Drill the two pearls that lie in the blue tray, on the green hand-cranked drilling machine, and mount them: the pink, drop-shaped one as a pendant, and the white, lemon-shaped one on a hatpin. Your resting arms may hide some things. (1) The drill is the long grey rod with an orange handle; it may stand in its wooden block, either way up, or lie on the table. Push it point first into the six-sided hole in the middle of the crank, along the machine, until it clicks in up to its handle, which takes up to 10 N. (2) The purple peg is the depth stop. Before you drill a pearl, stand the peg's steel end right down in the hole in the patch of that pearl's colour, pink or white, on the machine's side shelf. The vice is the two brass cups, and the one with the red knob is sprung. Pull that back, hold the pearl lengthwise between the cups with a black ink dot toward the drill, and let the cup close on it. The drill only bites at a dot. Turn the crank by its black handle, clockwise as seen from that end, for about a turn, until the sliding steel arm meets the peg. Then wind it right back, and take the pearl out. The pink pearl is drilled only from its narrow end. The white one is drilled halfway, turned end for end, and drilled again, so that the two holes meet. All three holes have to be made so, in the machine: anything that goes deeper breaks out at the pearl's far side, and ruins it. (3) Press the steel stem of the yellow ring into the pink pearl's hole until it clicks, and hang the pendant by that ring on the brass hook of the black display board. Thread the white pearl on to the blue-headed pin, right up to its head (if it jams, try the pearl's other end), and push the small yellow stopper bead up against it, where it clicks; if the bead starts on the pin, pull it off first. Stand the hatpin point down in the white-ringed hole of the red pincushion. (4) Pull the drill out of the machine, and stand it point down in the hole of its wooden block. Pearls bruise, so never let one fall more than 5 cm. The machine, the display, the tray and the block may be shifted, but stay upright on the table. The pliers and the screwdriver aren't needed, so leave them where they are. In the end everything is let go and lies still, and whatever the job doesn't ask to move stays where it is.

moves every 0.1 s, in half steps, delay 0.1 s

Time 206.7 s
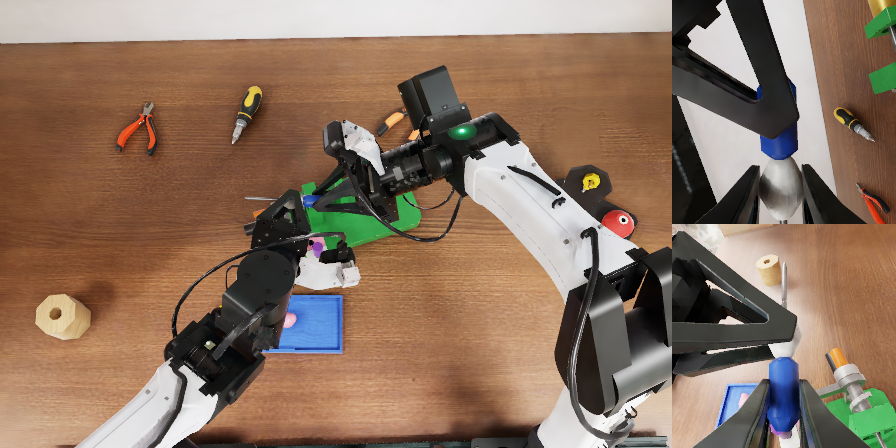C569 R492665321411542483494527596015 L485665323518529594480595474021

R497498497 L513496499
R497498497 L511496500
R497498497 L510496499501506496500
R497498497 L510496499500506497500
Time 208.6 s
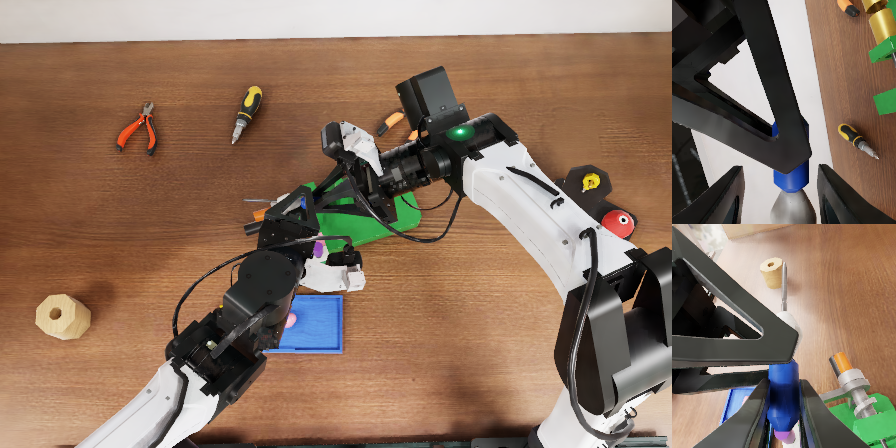C569 R491665321411541482493527596015 L489664322524528593482595476038

R503502503 L487506501500494503500
R503502503 L492506500
R503502503 L494506500
L496508499
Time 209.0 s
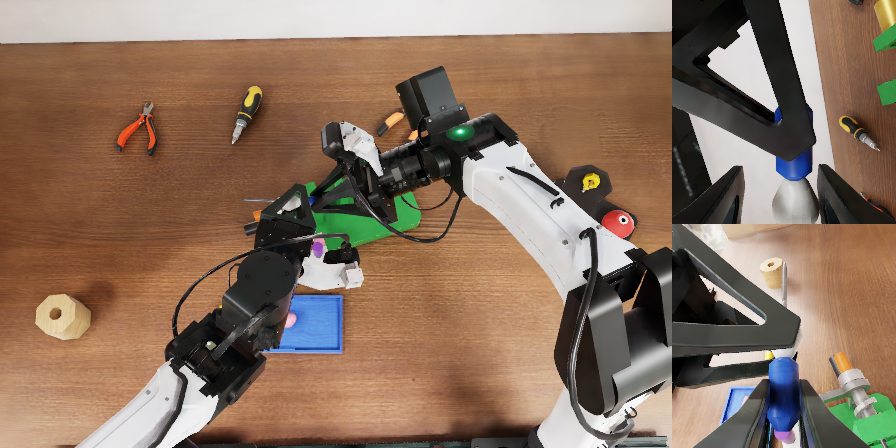C569 R491665321411541482493527596015 L487663323521527594482595476038

L497506500
L497506500
L499508499
L500506497
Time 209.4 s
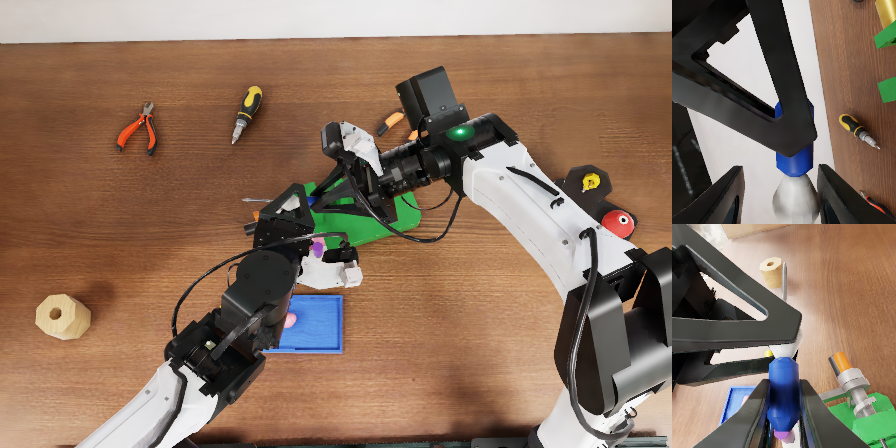C569 R491665321411541482493527596015 L487663323520527594482595476038

L500506497
L501506499
L501504499
L501504499
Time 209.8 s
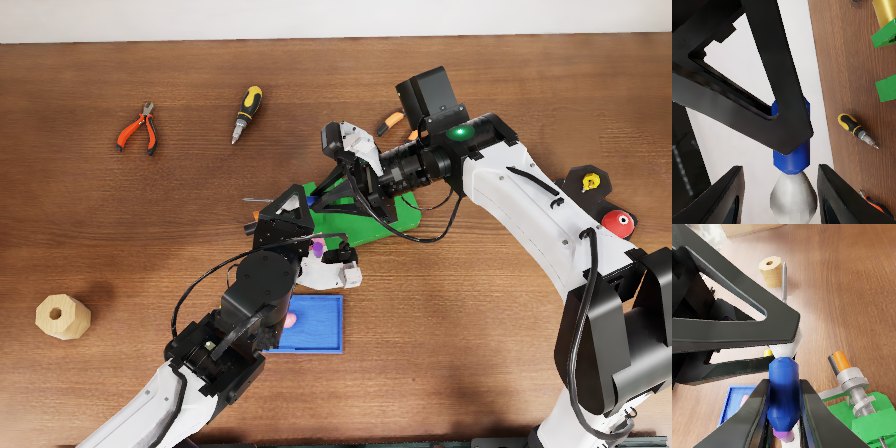C569 R491665321411542482493527596015 L487664323520528594482595476038

hold
hold
hold
hold
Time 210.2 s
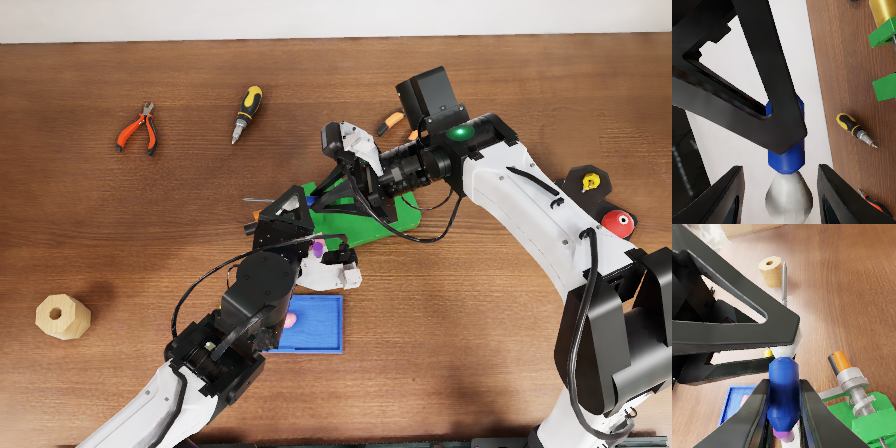C569 R491665321411542482493527596015 L487664322520528594481595476038

L486498474490500496506
L472496449482500493506
L463498449475498483500
L466506460470496473500
L472522474463496472500
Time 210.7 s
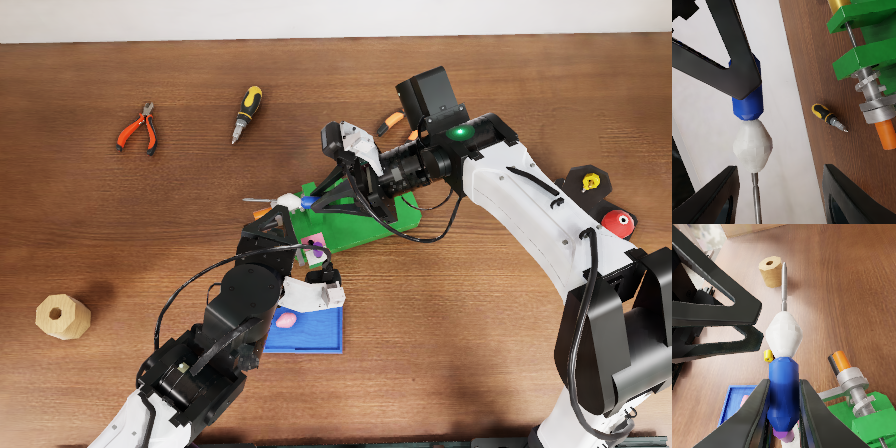C569 R491665321411542482493527596015 L480667315519540590480591463043

L477518480462498467500
L482512484465498465500
L486512483465500465500
L487516482463502466500
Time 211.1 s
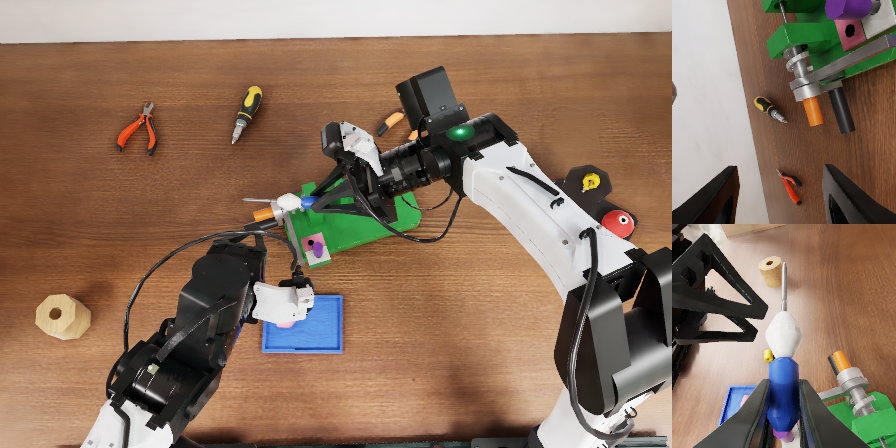C569 R491665321411542482493527596015 L472676310518559579491581442043

L489516480462502467500
L490518482462504467500
L492520483461504469500
L490524482461504472500
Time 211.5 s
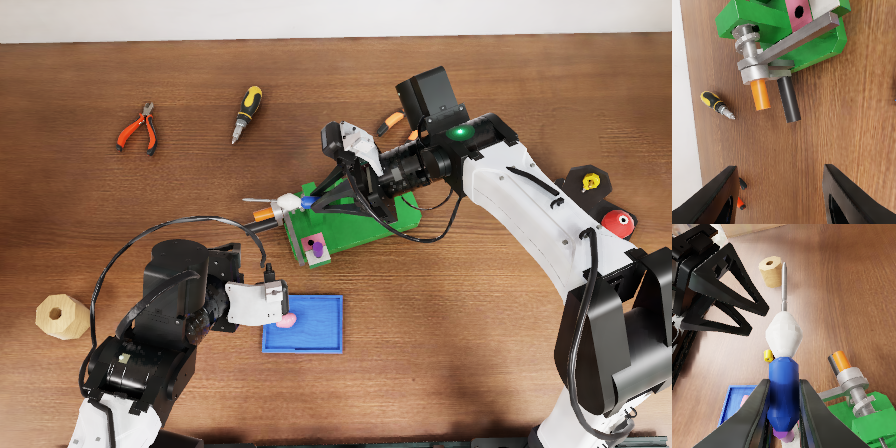C569 R491665321411542482493527596015 L465682306524573564504565424043

L489522483462506473500
L487520484465506473500
L487518487466506474500
L487520487466506474500
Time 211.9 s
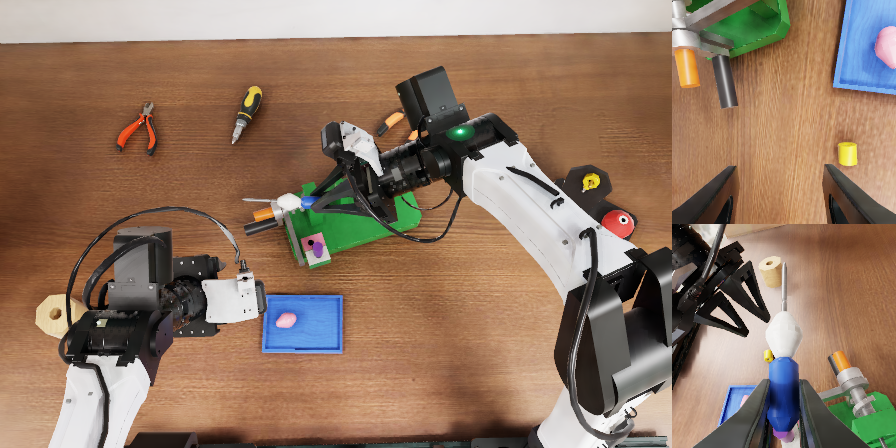C569 R491665321411542482493527596015 L459691301531585544514541410043

L483522489465504476500
L483522491466504477500
L486520494472504480500
L492512500483504483500
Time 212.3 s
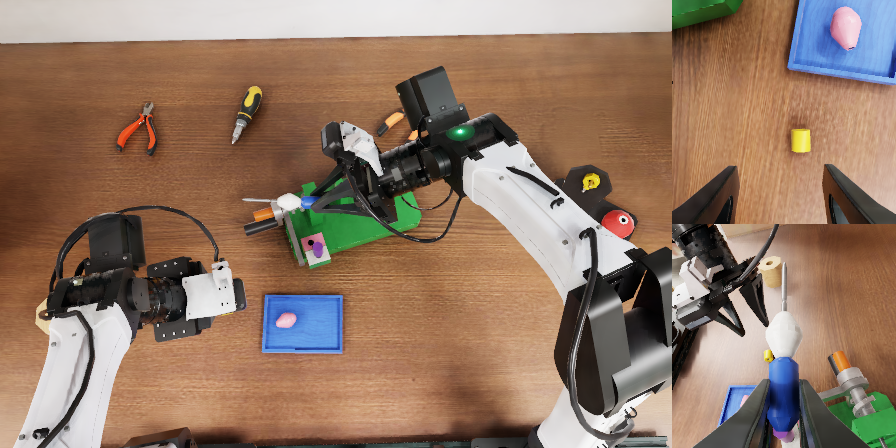C569 R491665321411542482493527596015 L454698297539589523519516403043

L499512504489504486500
L506510509492504489500
L507510510493502490500
L504508510494502491500
